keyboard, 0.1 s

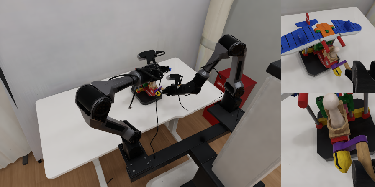R 148 703 773, -53 63 57, 84 30 44, 15. L 65 497 702, 10 55 83, 98 -22 2, 15. Camera 840, 0 68 73, 100 0 0

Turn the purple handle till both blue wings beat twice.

R> a9 r1 s4 j1 x4
